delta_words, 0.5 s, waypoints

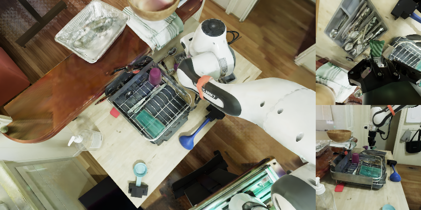R 153 732 369, -1 100 9, -25 8 -97, 30. Camera 915, 0 97 26, 100 0 0

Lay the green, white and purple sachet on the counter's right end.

R right 86 up 1 away 14 tipnear 2 cw 14 tipleft 1 close 30
